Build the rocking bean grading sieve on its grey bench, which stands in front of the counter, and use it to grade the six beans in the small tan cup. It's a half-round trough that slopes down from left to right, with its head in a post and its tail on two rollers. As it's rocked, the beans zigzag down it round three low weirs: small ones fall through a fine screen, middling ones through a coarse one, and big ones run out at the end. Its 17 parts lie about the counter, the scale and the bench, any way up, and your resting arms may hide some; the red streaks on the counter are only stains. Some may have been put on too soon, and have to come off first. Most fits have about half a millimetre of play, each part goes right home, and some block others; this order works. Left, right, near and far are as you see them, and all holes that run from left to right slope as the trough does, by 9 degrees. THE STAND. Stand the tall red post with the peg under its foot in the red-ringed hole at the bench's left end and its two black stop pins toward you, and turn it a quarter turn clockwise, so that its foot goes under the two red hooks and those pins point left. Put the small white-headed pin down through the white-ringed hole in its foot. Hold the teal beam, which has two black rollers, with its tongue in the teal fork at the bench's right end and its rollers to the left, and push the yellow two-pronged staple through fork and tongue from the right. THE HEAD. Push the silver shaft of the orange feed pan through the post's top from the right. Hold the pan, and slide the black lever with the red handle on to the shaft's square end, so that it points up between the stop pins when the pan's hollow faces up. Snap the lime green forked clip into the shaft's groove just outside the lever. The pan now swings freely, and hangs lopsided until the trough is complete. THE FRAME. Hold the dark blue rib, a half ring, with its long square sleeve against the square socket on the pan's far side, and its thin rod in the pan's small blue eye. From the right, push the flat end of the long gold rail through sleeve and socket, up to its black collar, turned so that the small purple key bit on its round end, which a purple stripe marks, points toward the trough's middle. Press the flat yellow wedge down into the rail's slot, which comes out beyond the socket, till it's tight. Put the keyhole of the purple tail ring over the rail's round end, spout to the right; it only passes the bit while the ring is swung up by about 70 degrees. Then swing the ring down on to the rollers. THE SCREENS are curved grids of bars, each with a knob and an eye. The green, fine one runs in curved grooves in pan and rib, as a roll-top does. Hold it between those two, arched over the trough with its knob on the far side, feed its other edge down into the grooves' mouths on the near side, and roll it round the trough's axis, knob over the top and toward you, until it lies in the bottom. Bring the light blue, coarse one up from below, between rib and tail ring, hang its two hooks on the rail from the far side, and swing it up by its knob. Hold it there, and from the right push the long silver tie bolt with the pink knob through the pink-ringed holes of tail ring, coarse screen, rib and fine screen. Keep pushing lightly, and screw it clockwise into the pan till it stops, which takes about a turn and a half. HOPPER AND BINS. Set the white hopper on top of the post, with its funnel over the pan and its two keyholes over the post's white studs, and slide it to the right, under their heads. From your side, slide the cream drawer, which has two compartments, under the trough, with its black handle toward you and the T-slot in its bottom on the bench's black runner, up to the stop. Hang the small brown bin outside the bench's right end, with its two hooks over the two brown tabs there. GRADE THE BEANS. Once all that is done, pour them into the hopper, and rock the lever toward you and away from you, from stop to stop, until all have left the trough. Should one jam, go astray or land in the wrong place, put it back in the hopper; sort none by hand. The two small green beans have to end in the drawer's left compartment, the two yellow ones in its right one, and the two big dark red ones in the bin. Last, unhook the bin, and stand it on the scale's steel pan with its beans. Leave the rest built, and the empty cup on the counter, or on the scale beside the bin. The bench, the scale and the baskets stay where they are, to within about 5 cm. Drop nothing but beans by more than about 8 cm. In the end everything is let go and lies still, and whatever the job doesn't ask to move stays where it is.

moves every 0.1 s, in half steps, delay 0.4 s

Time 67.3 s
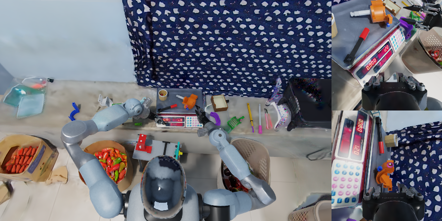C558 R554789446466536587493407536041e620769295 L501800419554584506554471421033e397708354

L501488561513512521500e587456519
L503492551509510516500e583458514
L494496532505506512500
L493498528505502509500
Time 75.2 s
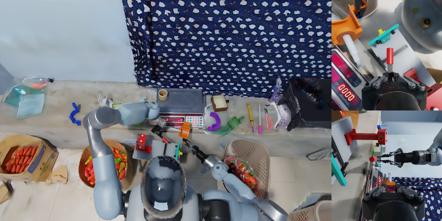C558 R529804392426501568497400499022e626763269 L493821405513599495429506430014e426692364

R499532433501492513490e484516476 L490540474493522498490
R499522460500496506490e488512481 L486550469493524498490
R505510490 L486554469493526498490e494552508
R505494506 L489546472493520498490e490552507
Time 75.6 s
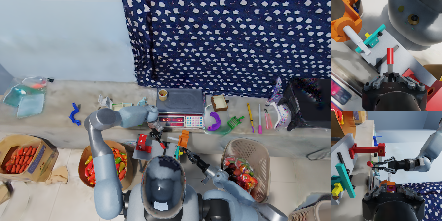C558 R528809378422493562507400497022e625764265 L491829399512599488417504444014e425698366

R501496501 L498538483495510497490
R501496501 L499532493497506497490
R501496501 L499530493499504499490
L499518496
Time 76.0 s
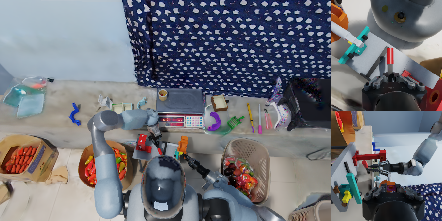C558 R527813371420490560511401498022e623765263 L489839393510598481408502460014e426705368

L501514499e494522500
L501514501e492524500
L501516499
L501514501
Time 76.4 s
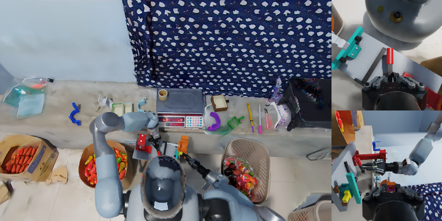C558 R527813372420490560511401498022e623765263 L488845391510597479407502464014e426711368

L503514503
L503514503
L501510501
L501506501e493514498
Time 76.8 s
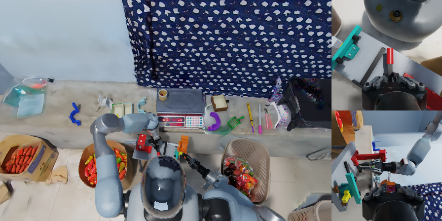C558 R527813372420490560511401498022e623765263 L488849390510597478406502465014e426715368

Le493512498
hold
hold
hold
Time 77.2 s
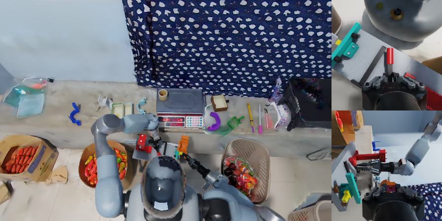C558 R527813372420490560511401498022e623765263 L488851390510597479406502465014e426717369

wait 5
L500504500
L501508501500502500490
L501510501
L504512499
L504512499497502500490
L504512499e500524500
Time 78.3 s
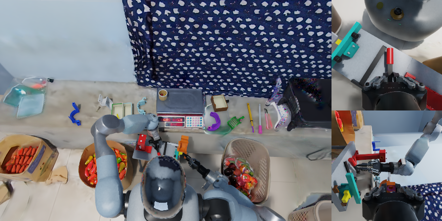C558 R527813372420490560511401498022e623765263 L488851391510597479407502465014e425718368

L501508499e496518498
L503504497
hold
hold
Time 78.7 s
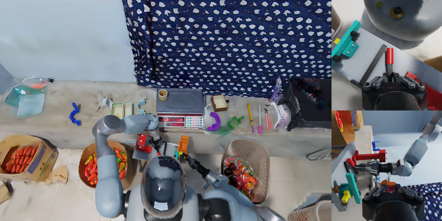C558 R527813372420490560511401498022e623765263 L489853391510597478406502466014e426720369

L501502499500500500516
L501502499500500500516
L500500497500500500513
L500500500
hold
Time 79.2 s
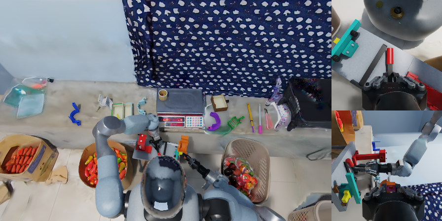C558 R527813372420490560511401498022e623765263 L489854391510597478406502466014e426722368

hold
hold
hold
hold
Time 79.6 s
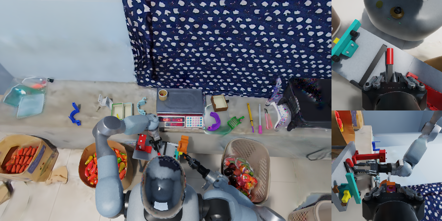C558 R527813372420490560511401498022e623765263 L489854391510597478406502466028e426721368

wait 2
L497470508
L493442517503500500500
L494442524518500505509
L498458518528500510509
L501476501531502510506e482468492
L497488500531502510500e485478495
L500494494529500509500
L500494497531502510500
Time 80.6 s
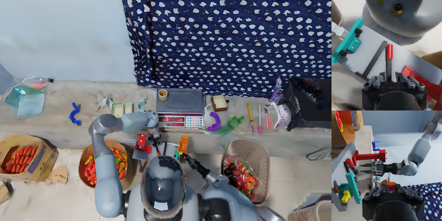C558 R527813372420490560511401498022e623765263 L488844396506599489406502465035e423714368

L499496496530502513500
L502496496530502513500
L500498497529502512500e522506507
L497498497529502512500e522516507
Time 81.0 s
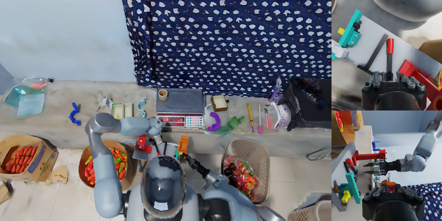C558 R527813372420490560511401498022e623765263 L487842399499599511406503465036e422709367

L499502493529500512500
L502502493529502512500
L498504491517502507500
L496506490e499514501
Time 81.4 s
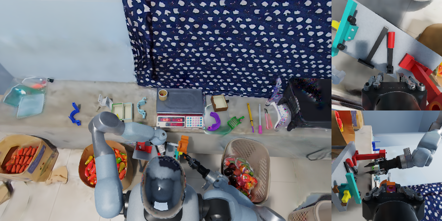C558 R527813372420490560511401498022e623765263 L486840401491593535406503466036e427708368

L497502497e492512500
L500502494
hold
hold
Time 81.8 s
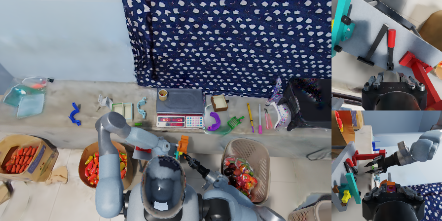C558 R527813372420490560511401498022e623765263 L486840401486586549406503467036e433710370

hold
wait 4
L495520507
L492536512
L489538515
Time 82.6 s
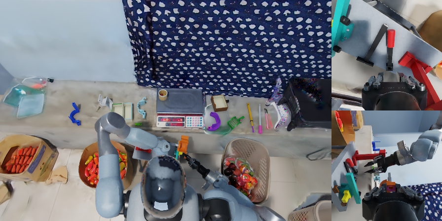C558 R527813372420490560511401498022e623765263 L486840400486586549406503467036e432712370

L492528515e478546496
L495524515e472548496
L494524508
L498512507
L498508507
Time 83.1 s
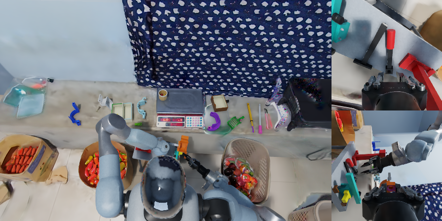C558 R527813372420490560511401498022e623765262 L485846402486586549406503467036e432716370

L498510510e481530493
L498514510e476538492
L495516507
L498512507
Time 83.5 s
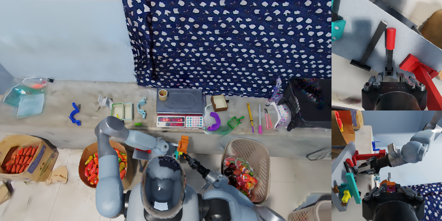C558 R527813372420490560511401498022e623765262 L484849403486586549406503467036e429722369

L497506508
L498502504e490512495
L500500503503500500464e490510495
L499502501501500499464
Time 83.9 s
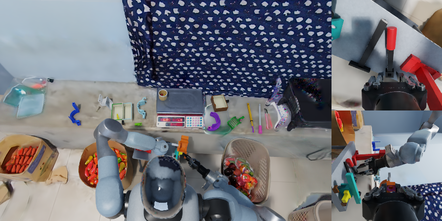C558 R527813372420490560511401498022e623765262 L484852405486586549406503467036e426727368

L500500500500500500475
L500500500500500500477
L500500500500500500477
L499500501500500500477
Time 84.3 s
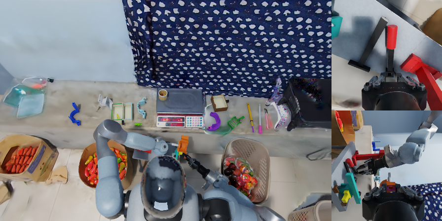C558 R527813372420490560511401498022e623765262 L484852405486585550406504467025e425729368

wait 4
L499470501
L499440501
L505444503
L504444502500500497490e467486490
L496436496497498497490e454486485
L500436500497498494490
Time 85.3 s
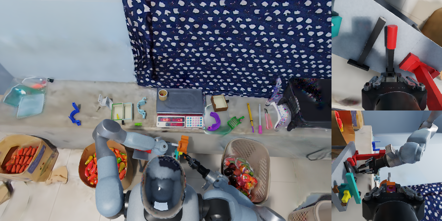C558 R527813372420490560511401498022e623765262 L483849405485586549406503466024e423727367

L501434499497498494490
L496428498496496496490
L499424501497498494490
L500450503e474486489
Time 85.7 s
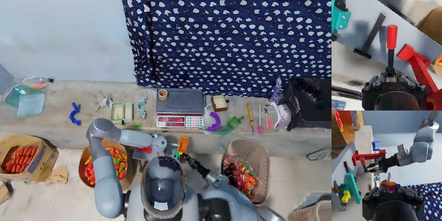C558 R527813372420490560511401498022e623765262 L482837405486586549406504466024e417722366

L497452500496498496490e471486486
L495440494493494493490
L493420504498494491490
L497450503
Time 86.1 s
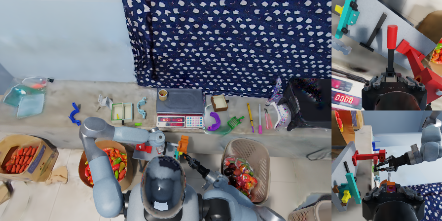C558 R527813372420490560511401498022e623765262 L481824406488588546407506464024e411714363

R471504504 L492456500493494493490
R443510511 L483448493488490487490
R426508513 L481430506491488484490
R454506509 L490454501495494491490e476468479
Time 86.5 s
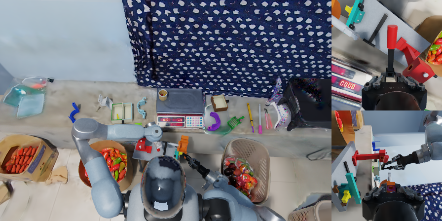C558 R527813372420490560511401498022e623766263 L480813405490590543409509460024e404710359

R453506507 L489468502493494490490e480472480
R440512511 L480472499488490487490
R427512512 L473468506488486484490
R456508510 L486476505493490490490
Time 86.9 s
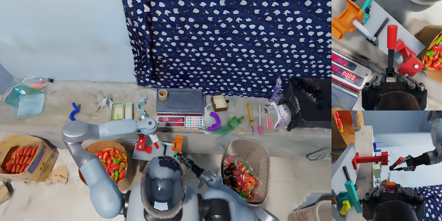C558 R517814373420490560511401498022e618772263 L476803404495593536412513454024e396707354

R456508510499500501490 L480480502489488488490
R441512512 L475480496481484479490
R454506506 L474484507489486485490
R466506507 L477492504489486485490e476496473
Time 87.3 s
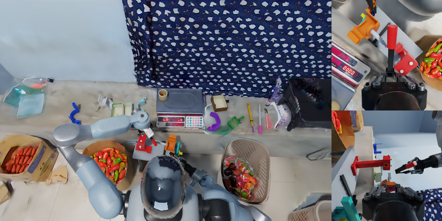C558 R506816375420490560511401498022e612779265 L473798404502596528417517447024e390705348

R460508509 L476494494480484478490e471502467
R466502504 L456496505479478476490
R490502501 L459500505479478476490
R501504501 L462510499479480476490
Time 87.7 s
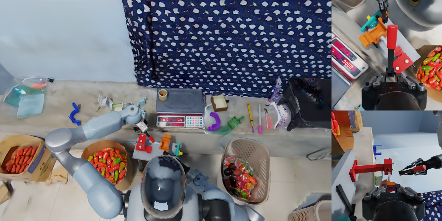C558 R497817377420489560512401498022e607784266 L468795403511598519424520438024e383706342

R500504500 L463514501479480476490
R500504500 L462522499479478476490
R500504500 L460524501479478476490
L460528501479478476490
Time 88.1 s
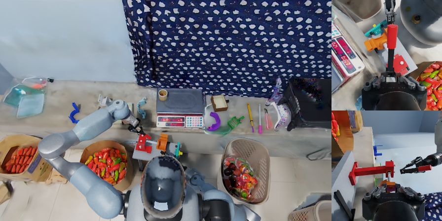C558 R492817378420489560512401498022e604786267 L462795402527596506437522426024e377708336

L460528501479480476490
L460530498476480476490
L459530499477478478490
L460530501481480479490
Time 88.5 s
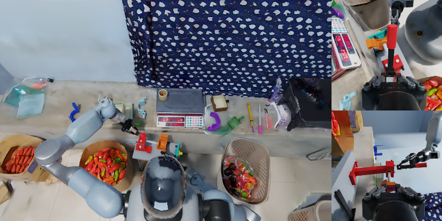C558 R492818378420490560512401498022e604786267 L455800401544590496452519414024e373714330

L465524499484484482490
L472522498485486486490
L484512501491492492490
L486510499493494493490
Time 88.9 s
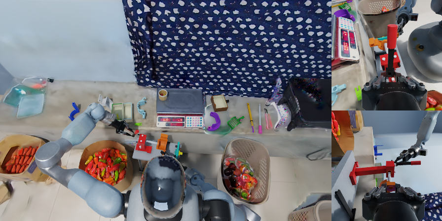C558 R492818378420490560512401498022e604786267 L448805400560579490468513406024e372718328

L490508501495494491490
L486512499493494493490
L489510499493494493490e504498507
L489510499492492494490e505498509
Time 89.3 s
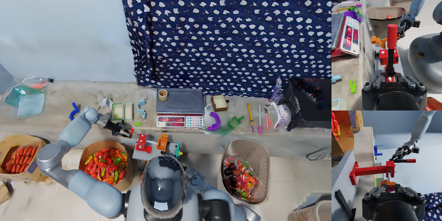C558 R492818378420490560512401498022e604786267 L443809399568572489476507403024e371721327

L487510501492494494490
L493504501496496496490
L497506500
hold
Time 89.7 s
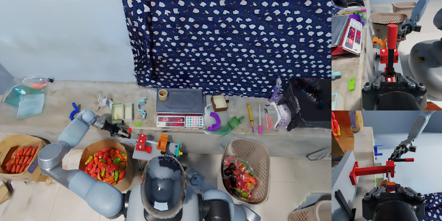C558 R492818378420490560512401498022e604786267 L441811399573567489482503402024e371723327

hold
hold
R494498503
R489496502
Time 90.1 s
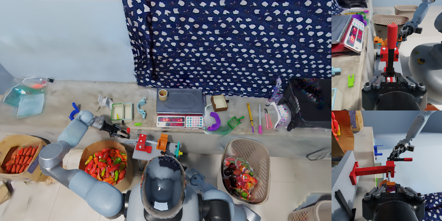C558 R492818378420490560512401498022e604787267 L439812399575565489484502401024e372723328

R487494501
R487494501
R486494502
R486494502
R484494501
R482494500
